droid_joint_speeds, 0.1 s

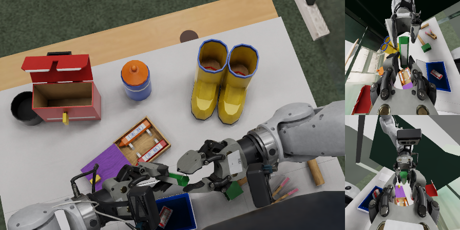R joints -2 -48 -46 -94 -59 7 -65, 281 -11 260, -14 98 17, 85 3 52, 36. L joints 75 -38 -48 -118 92 -29 10, 302 25 225, 22 -92 -33, -85 -2 -52, 21. Camera 193 38 1048, 26 -7 -96, -28 -96 0

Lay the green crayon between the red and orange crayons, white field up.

[0.02, 0.05, -0.02, 0.04, -0.02, -0.04, -0.07, 0.70, 0.00, 0.00, 0.00, 0.00, 0.00, 0.00, -0.01, 1.00]
